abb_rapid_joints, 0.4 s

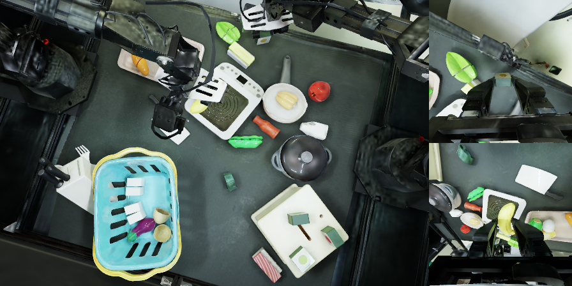R joints 2 5 15 -3 57 104, -17 -51 126, 4 22 -98, -16 -96 -22, 30. L joints -30 30 -3 -8 53 36, -267 48 30, -19 -9 -98, -46 89 0, 36. Camera 163 30 750, -13 -4 -99, -26 96 -1
T_ROB_R: MoveAbsJ [2.2,4.7,15.0,-3.1,56.6,104.2], vmax, fine, tool0;
T_ROB_R: g_MoveTo 30.1;
T_ROB_L: MoveAbsJ [-29.9,30.1,-2.8,-8.1,52.9,35.9], vmax, fine, tool0;
T_ROB_L: g_MoveTo 36.3;

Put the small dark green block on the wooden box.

T_ROB_R: MoveAbsJ [5.3,6.3,14.7,-4.7,55.3,108.3], vmax, fine, tool0;
T_ROB_R: g_MoveTo 16.7;
T_ROB_L: g_MoveTo 23.6;
